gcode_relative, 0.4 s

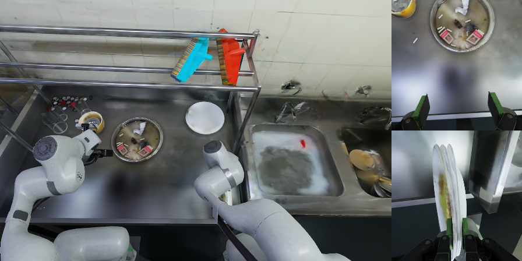R 254 -218 219, -10 -28 -95, 6 -96 28, 15. L 345 352 372, 44 -4 -90, 0 -100 4, 87. Camera -106 -43 1212, 57 -2 -82, 0 -100 3

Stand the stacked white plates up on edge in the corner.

T1 G91 G1 X-4.7 Y-24.1 Z-8.0 A-1.0 B0.3 C0.1 S0.0
T2 G91 G1 X0.0 Y0.0 Z0.0 A0.0 B0.0 C0.0 S87.6
